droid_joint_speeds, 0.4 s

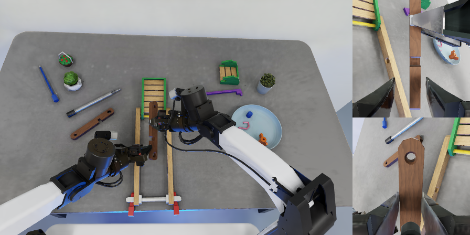R joints 34 96 74 -22 -26 31, 350 10 171, 28 71 -64, 32 -70 -64, 24. L joints -41 71 36 5 7 -42, 275 39 151, 56 -65 -51, -26 -72 64, 36. Camera 3 -1 842, 48 -7 -88, -1 -100 8

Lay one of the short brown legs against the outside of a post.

[0.00, 0.00, 0.00, 0.00, 0.00, 0.00, 1.00, -0.02, 0.14, 0.03, 0.11, -0.01, -0.01, 0.58]
